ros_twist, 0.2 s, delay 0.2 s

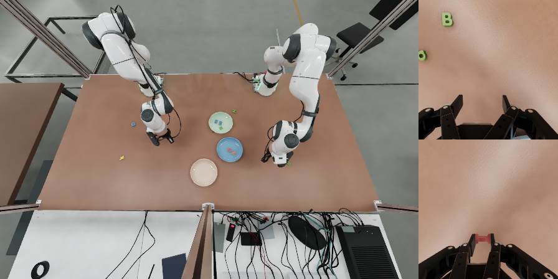R 515 -268 86, 3 8 -100, -79 -61 -8, 32. L 634 423 82, -1 3 -100, 75 -67 -3, 75. Camera 854 30 1051, -33 -1 -94, 0 100 -1

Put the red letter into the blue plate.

right_twist: {linear: {x: 0.002, y: 0.137, z: -0.001}, angular: {x: 0.06, y: -0.11, z: 0.42}}
right_gripper: {position: 0.000}
left_twist: {linear: {x: 0.022, y: 0.113, z: -0.004}, angular: {x: 0.01, y: 0.00, z: 0.03}}
left_gripper: {position: 0.074}
